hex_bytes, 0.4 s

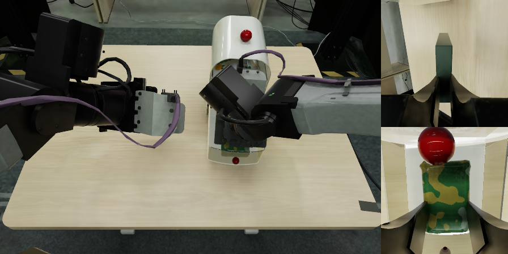R 112 508 354, 4 77 64, 100 1 -7, 53. L -90 379 328, 53 66 53, -5 65 -75, 12. Camera 563, 1 80 60, 100 -1 0

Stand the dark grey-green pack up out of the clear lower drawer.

8D188A6387897D27C8DAB805800801800800800FFF
